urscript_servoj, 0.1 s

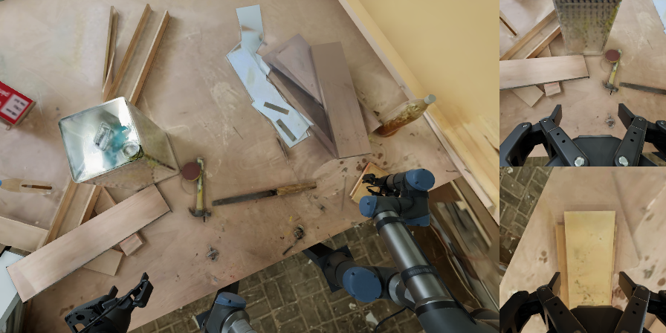R joints -117 -90 -132 -48 90 -150, 287 -608 57, -1 0 -100, 85 53 -1, 88. L joints -46 -54 -110 -85 70 40, 380 364 415, 48 -2 -88, -2 -100 1, 88. Camera 439 -38 1083, 17 -7 -98, -40 -92 0
servoj([-2.0424, -1.5757, -2.3083, -0.8371, 1.5655, -2.6213]) # right
rq_move(0) # right
servoj([-0.8011, -0.9438, -1.9218, -1.4798, 1.2132, 0.7048]) # left
rq_move(0) # left

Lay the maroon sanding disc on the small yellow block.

servoj([-2.0169, -1.4658, -2.2417, -1.0048, 1.5722, -2.6193]) # right
